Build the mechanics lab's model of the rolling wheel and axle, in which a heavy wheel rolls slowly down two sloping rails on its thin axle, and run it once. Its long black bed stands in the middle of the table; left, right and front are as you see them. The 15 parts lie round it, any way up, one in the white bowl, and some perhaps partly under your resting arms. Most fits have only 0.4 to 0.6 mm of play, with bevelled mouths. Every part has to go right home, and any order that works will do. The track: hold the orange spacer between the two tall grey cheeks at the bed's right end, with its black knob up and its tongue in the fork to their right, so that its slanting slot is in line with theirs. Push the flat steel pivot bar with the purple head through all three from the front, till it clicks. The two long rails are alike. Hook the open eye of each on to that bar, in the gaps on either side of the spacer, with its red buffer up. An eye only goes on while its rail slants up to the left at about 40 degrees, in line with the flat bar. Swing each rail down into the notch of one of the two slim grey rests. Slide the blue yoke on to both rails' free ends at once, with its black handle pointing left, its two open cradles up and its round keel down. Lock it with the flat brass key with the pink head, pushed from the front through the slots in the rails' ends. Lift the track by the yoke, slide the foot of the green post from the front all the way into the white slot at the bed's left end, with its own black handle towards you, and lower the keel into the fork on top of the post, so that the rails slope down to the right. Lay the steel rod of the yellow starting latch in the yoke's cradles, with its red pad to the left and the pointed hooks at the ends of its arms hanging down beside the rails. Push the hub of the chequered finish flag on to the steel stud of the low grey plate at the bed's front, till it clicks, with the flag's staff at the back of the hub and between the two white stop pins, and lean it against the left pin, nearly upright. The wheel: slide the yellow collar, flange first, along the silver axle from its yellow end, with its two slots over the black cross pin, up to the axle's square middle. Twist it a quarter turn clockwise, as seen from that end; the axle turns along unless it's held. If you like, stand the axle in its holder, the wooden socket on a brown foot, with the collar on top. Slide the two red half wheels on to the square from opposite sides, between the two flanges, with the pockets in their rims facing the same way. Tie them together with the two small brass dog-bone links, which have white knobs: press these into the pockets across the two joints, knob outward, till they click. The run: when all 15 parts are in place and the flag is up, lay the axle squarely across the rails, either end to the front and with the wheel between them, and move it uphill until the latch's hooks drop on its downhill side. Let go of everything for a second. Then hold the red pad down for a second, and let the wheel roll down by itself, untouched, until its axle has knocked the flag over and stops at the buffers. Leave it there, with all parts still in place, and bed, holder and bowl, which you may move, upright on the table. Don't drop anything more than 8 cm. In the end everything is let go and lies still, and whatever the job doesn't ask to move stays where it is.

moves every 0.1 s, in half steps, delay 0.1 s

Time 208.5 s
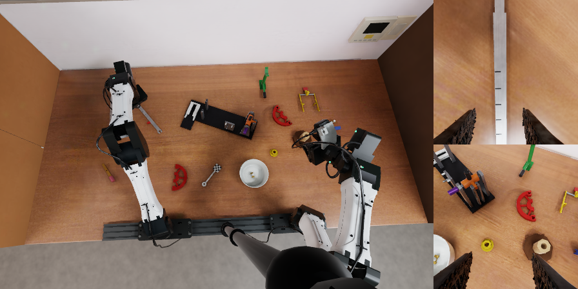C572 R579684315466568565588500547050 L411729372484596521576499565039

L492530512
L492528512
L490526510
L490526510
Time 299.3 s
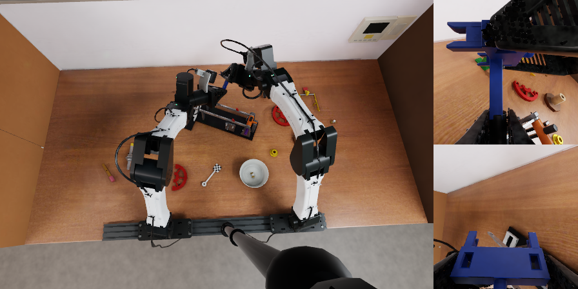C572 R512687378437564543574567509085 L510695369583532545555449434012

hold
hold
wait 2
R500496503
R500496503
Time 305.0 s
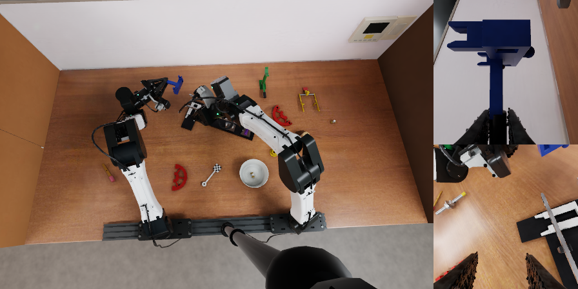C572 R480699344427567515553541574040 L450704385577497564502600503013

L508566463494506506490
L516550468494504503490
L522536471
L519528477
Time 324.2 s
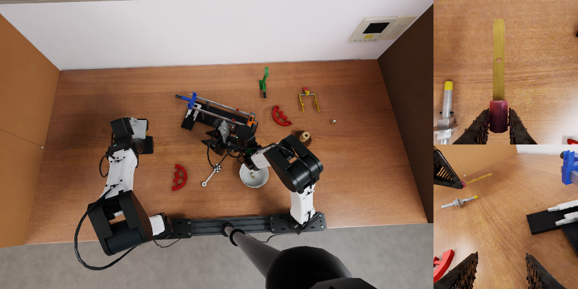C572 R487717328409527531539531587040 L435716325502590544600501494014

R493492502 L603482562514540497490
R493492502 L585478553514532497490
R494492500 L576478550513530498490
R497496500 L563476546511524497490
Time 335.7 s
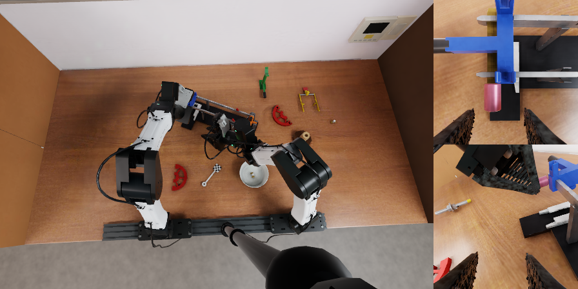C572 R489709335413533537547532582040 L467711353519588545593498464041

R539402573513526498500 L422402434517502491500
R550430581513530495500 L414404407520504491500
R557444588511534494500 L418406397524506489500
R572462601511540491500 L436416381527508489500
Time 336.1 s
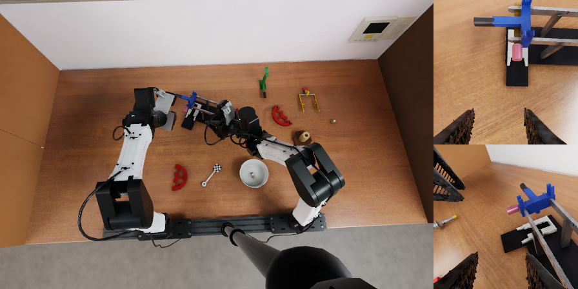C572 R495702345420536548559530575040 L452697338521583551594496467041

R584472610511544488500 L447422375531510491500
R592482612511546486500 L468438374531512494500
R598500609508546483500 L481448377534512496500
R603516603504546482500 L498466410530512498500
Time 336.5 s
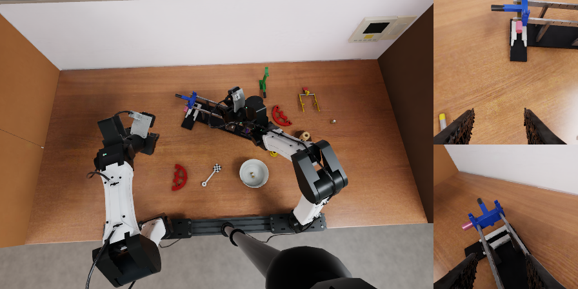C572 R507700361435539565576524561040 L443687315524574562594497467041

R607518599504544482500 L505476439525512499500
R613514593504544482500 L509488473516512498500
R615510588502544480500 L505494489507508498500
R622510583504546479500 L503496500504506498500
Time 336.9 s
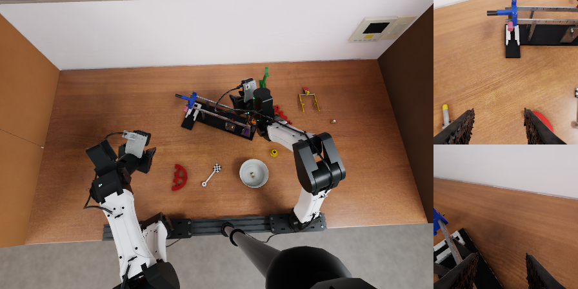C572 R523705374455545577589518542040 L444684307527568568593500463041

R629510581502548477500
R626512570501544479500
R620510562501540479500
R600506548502534483500
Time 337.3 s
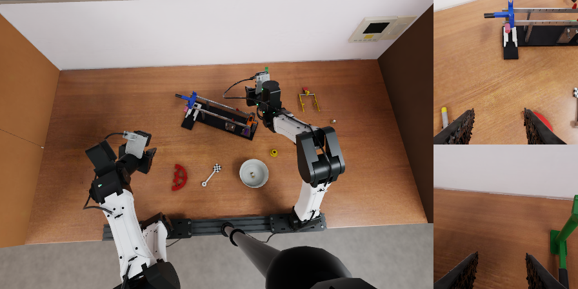C572 R541709384477549584597509521040 L444684307528567569593500462041

R583502540502528486500
R569502532501522487500
R562500531500518489500
R552502530501516490500
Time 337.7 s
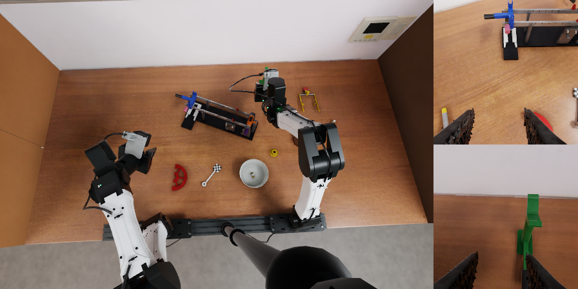C572 R551711389490551586600504509040 L444683307528567569592500462041

R545502531503512491500
R533506532501508493500
R525506532503506494500
R519502532501504496500
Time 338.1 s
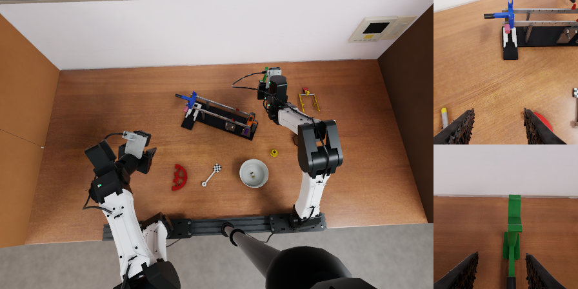C572 R555714393495551586600502505040 L444684307528567569592500462041

R516502529
R516500526
R516500524
R517500519
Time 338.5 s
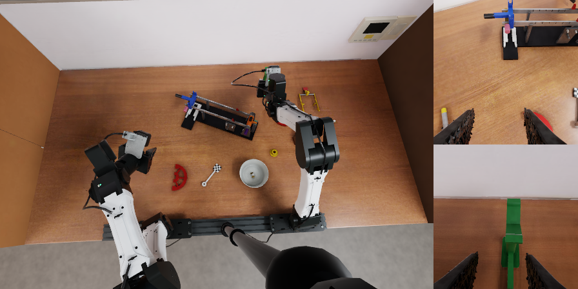C572 R555716396495551586600502505040 L444684307528567569592500462041

R517498517
R517494514
R517492511
R517492511
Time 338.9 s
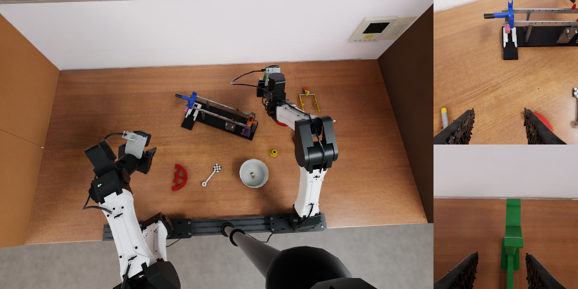C572 R555716396495551586600502505040 L444684307528567569592500462041

R516492509
R516492509
R514494508
R509498505
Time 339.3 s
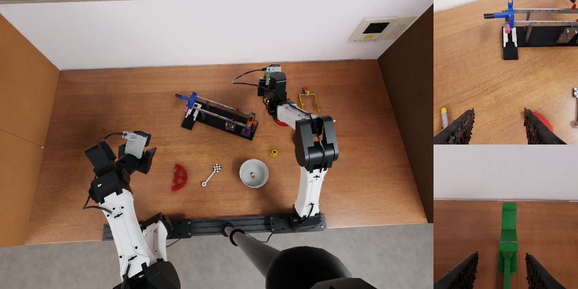C572 R556715398496551586600501504040 L444684307528567569592500462041

R504500501
hold
hold
hold
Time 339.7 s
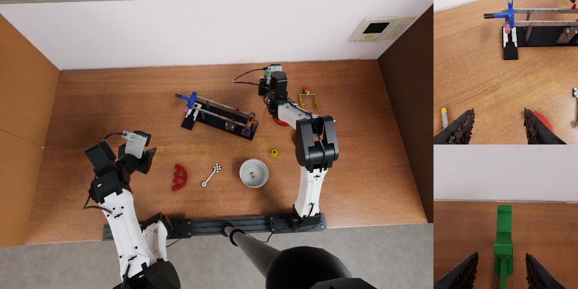C572 R557715398497551586600500504040 L444684307528567569592500462041

R500504503
R500508508
R501516520
R501520525
R502518521
R502514518
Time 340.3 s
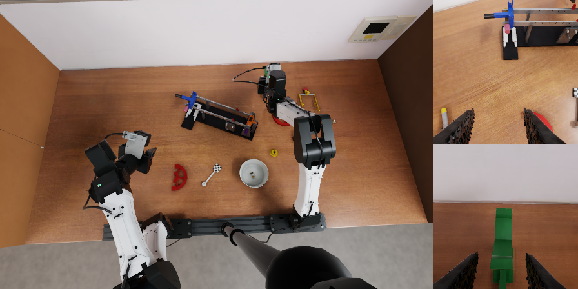C572 R557719401497551586600500504040 L444684307528567569592500462041

R500510517
R499508516
R498510514
R499510513
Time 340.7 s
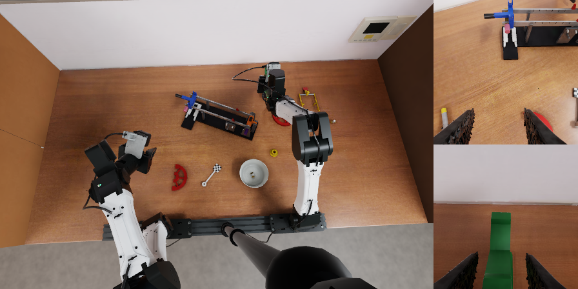C572 R557720404497551586600500503040 L444684307528567569592500462041

R499508513
R499508513
R499506507
R497504503
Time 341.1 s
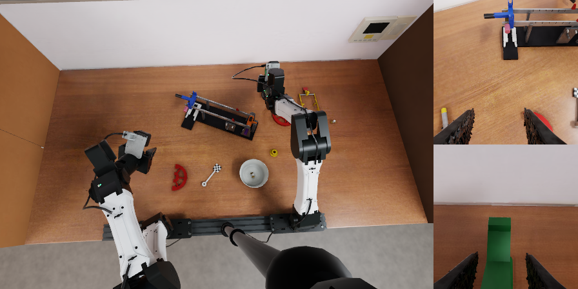C572 R557722406497551586600500503040 L444684307528567569592500462041

hold
hold
hold
R499500501501500501460
R499500501501500501460
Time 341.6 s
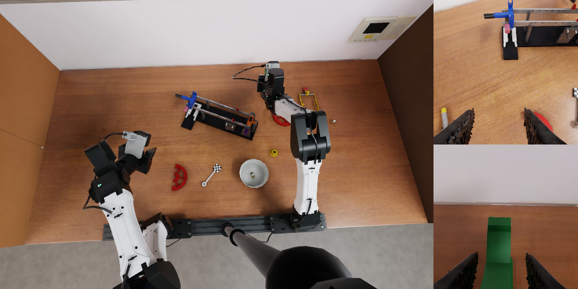C572 R557722406497551586600500503015 L444684307528567569592500462041

R499500501501500501486
R499500501501500501487
R499500501501500501487
R497500500500500500487
hold
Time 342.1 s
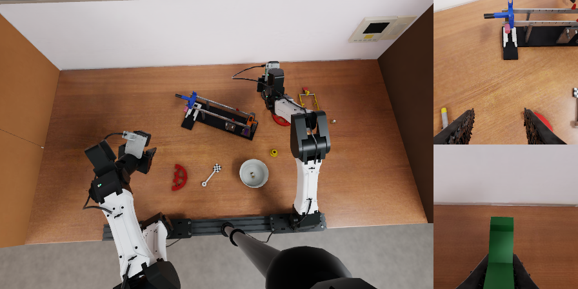C572 R557722406497551586600500503014 L444684307528567569592500462041

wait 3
R499494499
R500488500
R499472499
R499454499
R473428494504498501490
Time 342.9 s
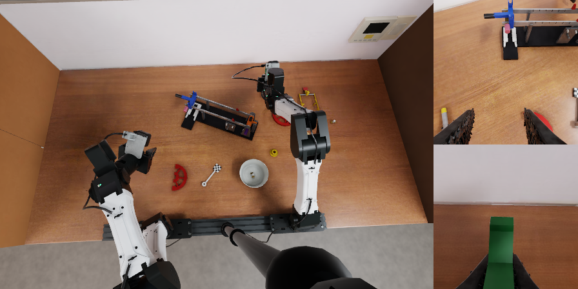C572 R557722406498552585600499503014 L444684307528567569592500462041

R447400489506494503490
R410368478511492503490
R375336475520488505490
R356314466526488508490
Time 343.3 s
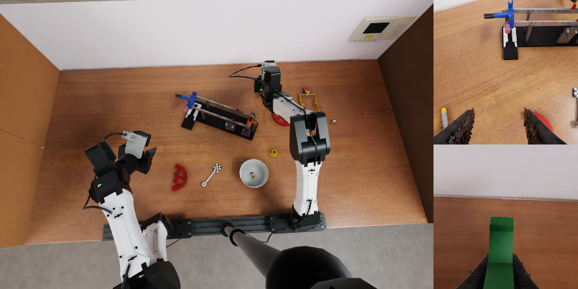C572 R547717402494556583600498508014 L444684307528567569592500462041

R362310457524488509490
R377318447523492511490
R387326439523492511490
R392330428522494512490
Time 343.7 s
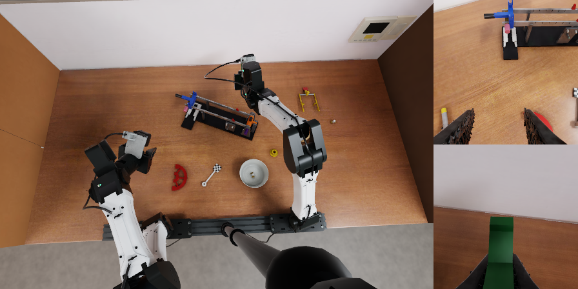C572 R520695393483550585598500519014 L444684307528567569592500462041

R393330418520492511490
R399328409520492514490
R405326402522492515490
R417328393520494516490
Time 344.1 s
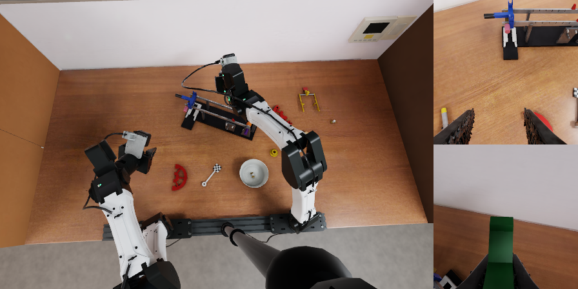C572 R503681380476546585596501527014 L444684307528567569592500462041

R425332387519494518490
R428372382515498517490
R430408379509502517490
R449498402499512510490
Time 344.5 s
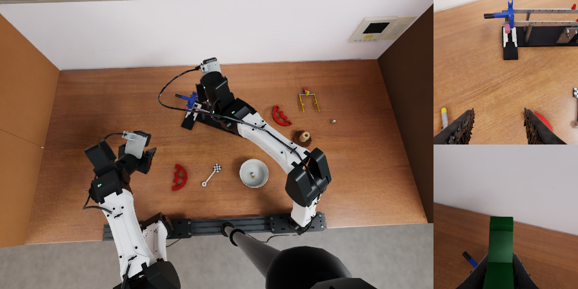C572 R486665362468541585594504534014 L444684307528567569592500462041

R470574430492522506490
R496630449487532499490
R506656456486536495490
R513660454487534490490
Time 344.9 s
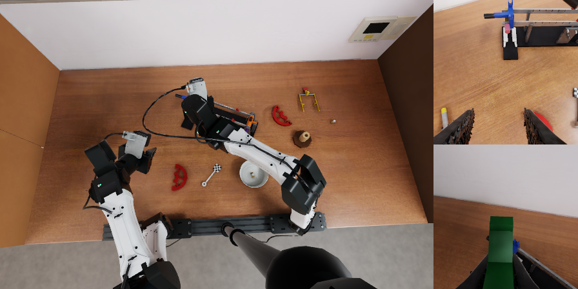C572 R479680352475545586596506526014 L444684307528567569592500462041

R514646450491530492490
R521612454497528494490
R526592458500526494490
R529574464501522496490
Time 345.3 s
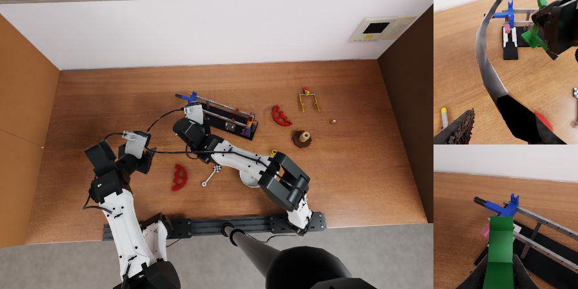C572 R479702344486551585599502515014 L444684307528567569592500462041

R527566468503520494490
R526556475503516494490
R523550478504514496490
R522544485503510497490
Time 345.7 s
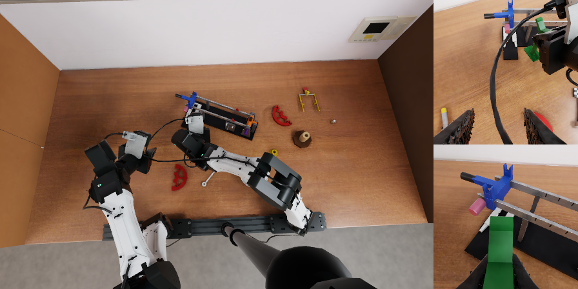C572 R480713341492551586600500509014 L444684307528567569592500462041

R521540487503508497490
R518536490503506497490
R518532490501506496490
R517528488501504496490
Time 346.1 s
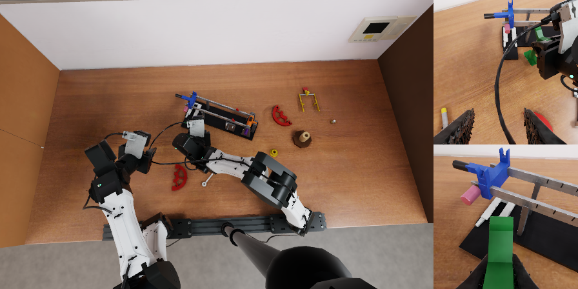C572 R481717341493550586600501508014 L444684307528567569592500462041

R517524488501504496490
R517518488501504496490
R517516488501504496490
R520516491501506496490
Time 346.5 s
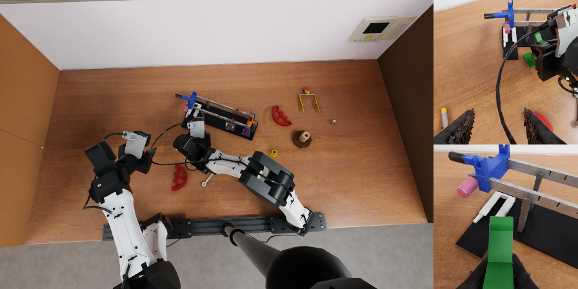C572 R481719341493550586600501508014 L444684307528567569592500462041

R522518494501506496490
R521518492501506496490
R520518494501506496490
R520514494501506496490
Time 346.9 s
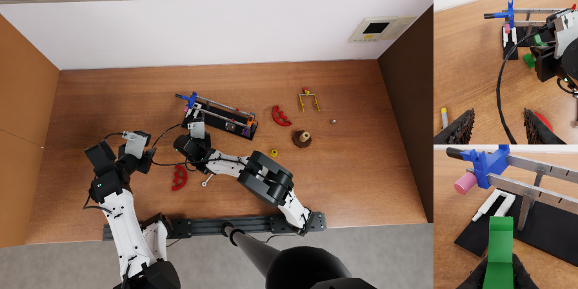C572 R481721341493551586600501507014 L444684307528567569592500462041

R520510494501504496490
R520504494501504496490
R520504494501504496490
R518506492501504496490
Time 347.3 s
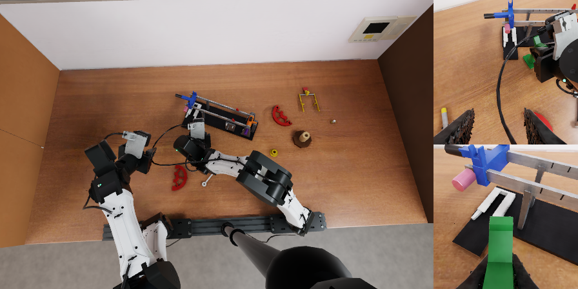C572 R481722341493551586600501507014 L444684307528567569592500462041

R518506492501504496490
R517502494501504496490
R514502494
R508502494
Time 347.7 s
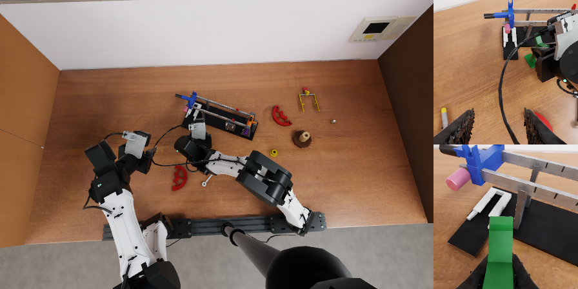C572 R483722341496549587600500505014 L444684307528567569592500462041

R506502494
R501502496
R501502496
hold
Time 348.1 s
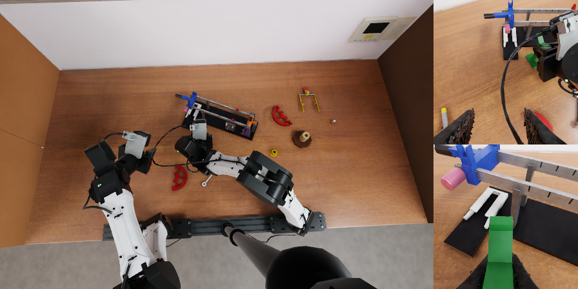C572 R484722340497549587600499504014 L444684307528567569592500462041

hold
hold
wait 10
R497502500500498500528
R497502500500498500528
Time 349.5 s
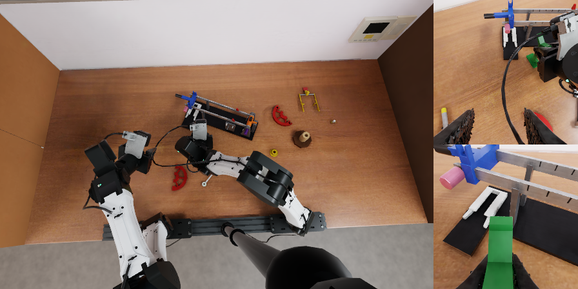C572 R484722340497550587600499505020 L444684307528567569592500462041

R497500500501500501520
R494490506
R496490507504502504500
R497490506
R497490506
